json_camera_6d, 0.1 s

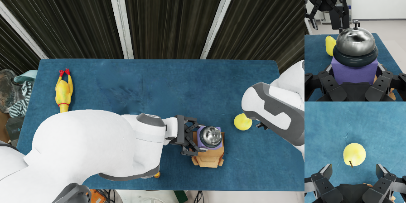R 393 49 794, -1 39 92, 25 89 -37, 85. L 196 139 775, 93 19 33, -5 92 -38, 76. Camera 890, 0 -38 -92
{"right": {"position": [0.393, 0.049, 0.794], "rotation": [0.968, -0.228, 0.102, 0.250, 0.893, -0.374], "gripper": 0.085}, "left": {"position": [0.196, 0.139, 0.775], "rotation": [0.372, -0.336, -0.865, -0.051, 0.923, -0.381], "gripper": 0.076}}

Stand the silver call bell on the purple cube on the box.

{"right": {"position": [0.394, 0.059, 0.816], "rotation": [0.968, -0.233, 0.099, 0.253, 0.893, -0.372], "gripper": 0.085}, "left": {"position": [0.187, 0.137, 0.771], "rotation": [0.371, -0.335, -0.866, -0.051, 0.924, -0.380], "gripper": 0.085}}
